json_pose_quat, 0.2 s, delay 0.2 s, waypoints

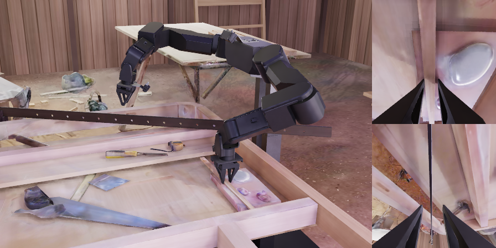R 502 -227 186, 15 -9 -98, 51 86 0, 39. L 267 369 36, -2 0 -100, -100 1 2, 27. Camera 911 1683 785, -33 -88 -34, -94 35 0
{"right": {"position": [0.502, -0.227, 0.186], "rotation": [0.085, 0.265, 0.960, -0.023], "gripper": 0.039}, "left": {"position": [0.267, 0.369, 0.036], "rotation": [0.007, 0.705, -0.709, -0.005], "gripper": 0.027}}

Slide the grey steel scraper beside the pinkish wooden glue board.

{"right": {"position": [0.502, -0.227, 0.187], "rotation": [0.083, 0.262, 0.961, -0.021], "gripper": 0.040}, "left": {"position": [0.286, 0.362, 0.076], "rotation": [0.005, 0.707, -0.708, 0.000], "gripper": 0.029}}
